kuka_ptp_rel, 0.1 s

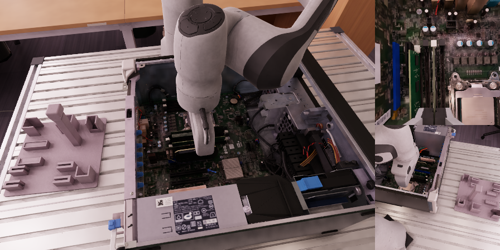R joints -47 -76 105 -163 100 107 79, 275 131 43, 0 0 -100, -89 -45 0, 2. Camera 595 219 510, -55 -20 -81, -32 95 -1

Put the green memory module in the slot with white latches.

PTP_REL {A1 -0.08, A2 0.00, A3 0.09, A4 0.05, A5 0.06, A6 0.03, A7 -0.03}
GRIP(0.0)
